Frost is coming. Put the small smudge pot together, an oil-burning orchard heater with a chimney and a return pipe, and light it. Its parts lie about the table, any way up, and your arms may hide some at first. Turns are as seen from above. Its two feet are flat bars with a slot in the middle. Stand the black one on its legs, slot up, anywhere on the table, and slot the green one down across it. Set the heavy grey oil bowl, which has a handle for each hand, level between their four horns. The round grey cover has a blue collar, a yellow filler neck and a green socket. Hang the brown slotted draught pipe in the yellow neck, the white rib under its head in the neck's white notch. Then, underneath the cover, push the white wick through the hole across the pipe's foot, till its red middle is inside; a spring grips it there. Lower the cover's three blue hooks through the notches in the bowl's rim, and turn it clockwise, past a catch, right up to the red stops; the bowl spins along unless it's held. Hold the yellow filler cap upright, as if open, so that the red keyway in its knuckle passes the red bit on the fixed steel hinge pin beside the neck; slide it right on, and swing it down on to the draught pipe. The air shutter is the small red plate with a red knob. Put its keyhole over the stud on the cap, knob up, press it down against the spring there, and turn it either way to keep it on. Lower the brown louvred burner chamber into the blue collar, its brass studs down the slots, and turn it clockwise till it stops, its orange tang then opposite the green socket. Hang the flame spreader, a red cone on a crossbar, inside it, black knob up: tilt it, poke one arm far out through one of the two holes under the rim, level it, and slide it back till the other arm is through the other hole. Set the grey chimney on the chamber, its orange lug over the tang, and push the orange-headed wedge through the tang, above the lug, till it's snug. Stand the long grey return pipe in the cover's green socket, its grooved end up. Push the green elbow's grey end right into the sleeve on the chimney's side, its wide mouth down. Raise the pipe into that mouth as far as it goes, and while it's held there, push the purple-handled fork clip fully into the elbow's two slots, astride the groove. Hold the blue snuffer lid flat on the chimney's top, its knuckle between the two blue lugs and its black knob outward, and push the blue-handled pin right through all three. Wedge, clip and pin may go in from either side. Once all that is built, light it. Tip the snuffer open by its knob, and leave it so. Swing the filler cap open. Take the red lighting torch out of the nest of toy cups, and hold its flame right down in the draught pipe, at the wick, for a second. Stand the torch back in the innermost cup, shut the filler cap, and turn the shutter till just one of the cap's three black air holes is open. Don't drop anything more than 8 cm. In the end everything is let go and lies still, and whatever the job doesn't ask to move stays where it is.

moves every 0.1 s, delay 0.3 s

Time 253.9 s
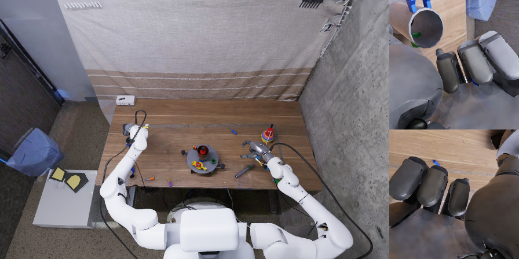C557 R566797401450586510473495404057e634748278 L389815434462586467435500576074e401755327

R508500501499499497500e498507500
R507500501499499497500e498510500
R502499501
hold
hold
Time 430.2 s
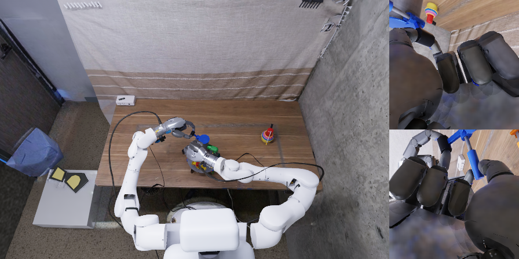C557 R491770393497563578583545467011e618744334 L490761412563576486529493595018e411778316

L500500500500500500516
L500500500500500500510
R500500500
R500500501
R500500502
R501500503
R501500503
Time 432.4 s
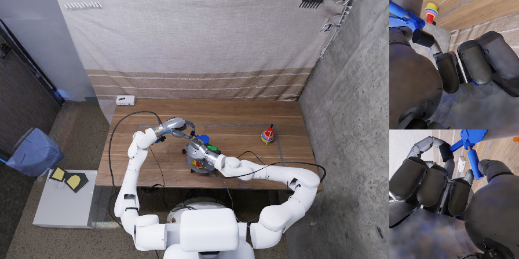C557 R492770397497563578583545467011e618743334 L490762412563576486530493595028e411778316

R501500503
R501500504
R502500504
R501500503
hold
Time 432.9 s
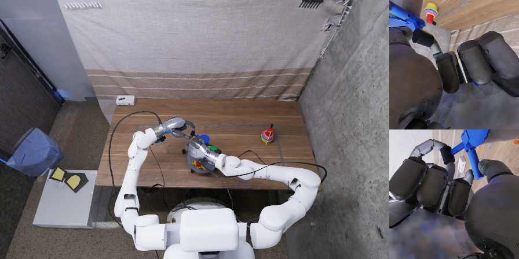C557 R493770398497563578583545467011e619743333 L490762412563576486530493595028e411778316

hold
hold
R500500500500501501523 L500501500500500500470
R500500500500501501523 L500501500500500500470
R500500501500501500515 L500501500500500500483
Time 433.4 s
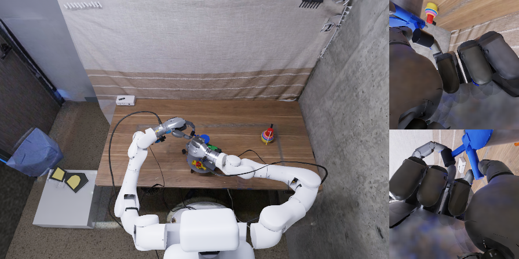C557 R493770399497563578583545467011e619742333 L490762412563576486530493595028e411778316

R499501498 L500500500500500500484
R499501498 L500500500500500500484
hold
hold
hold
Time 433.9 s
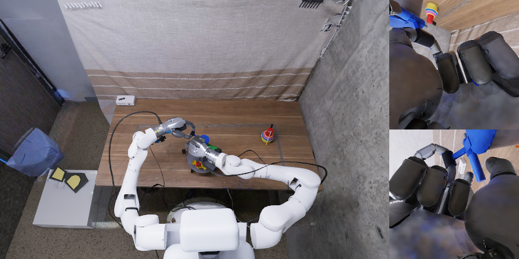C557 R494769399497563578583545466028e619742333 L490762412563576486530493595020e411778316

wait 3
R500491489
R501481478
R506470481498501503508
R513466490495503506508
R515469497496504505500
R516468501496505506511
R519467503494506507511
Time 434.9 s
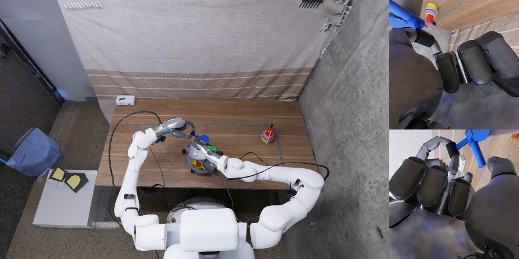C557 R495763392497567575581545463033e621739332 L490762412563576486530493595020e411778316

R521464505494507507506
R521464505494507508507
R523465505494507508506
R521468505495506507500
R522469505494507508506 L496505501497500493490
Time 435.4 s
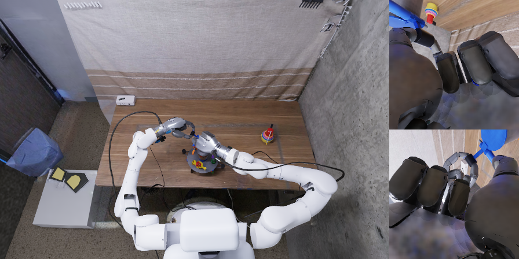C557 R504749392495576565571548449046e627729325 L490762412563576486530493595020e412778315

R526470506492509509506 L493509503494500487490
R521477507495507506500 L493510504494499489490
R522479506494507507505 L493513504494499488490
R527480504490509510505 L493517503492499484490
R532479508491511510500 L494522503490499482490
